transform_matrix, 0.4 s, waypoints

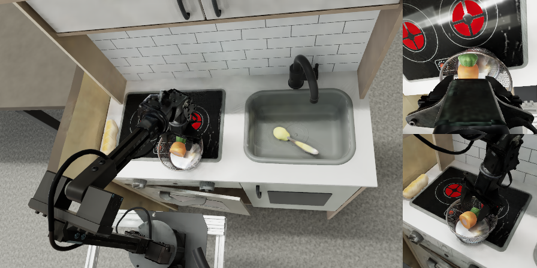R 229 -29 75, -13 25 -96, -30 -93 -20, 44. Camera -9 -250 737, 35 23 -91, 6 -97 -23
matrix: 0.944 -0.304 -0.132 0.229 -0.265 -0.932 0.248 -0.029 -0.199 -0.199 -0.960 0.075; gripper: 0.044

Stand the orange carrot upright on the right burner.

matrix: 0.974 -0.156 -0.165 0.224 -0.118 -0.968 0.221 -0.014 -0.194 -0.195 -0.961 0.034
